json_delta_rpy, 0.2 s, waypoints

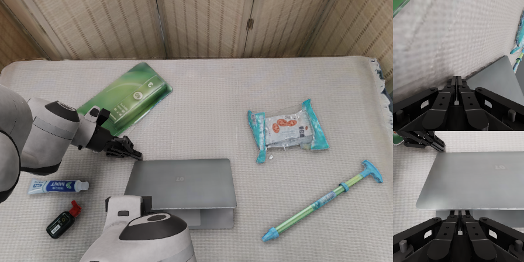R 245 123 125, 42 2 -91, 3 -100 -1, 1. L 441 189 24, -16 -75 -64, 10 -66 74, 1. Camera 152 -39 863, 41 4 -91, 2 -100 -3

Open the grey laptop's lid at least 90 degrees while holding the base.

{"right": {"position": {"x": 37.0, "y": -12.0, "z": 36.8}, "rotation": {"roll": -0.9, "pitch": -5.0, "yaw": -0.3}, "grip": 0.00}, "left": {"position": {"x": -2.8, "y": -2.0, "z": -1.1}, "rotation": {"roll": -0.5, "pitch": 1.8, "yaw": -1.0}, "grip": 0.00}}
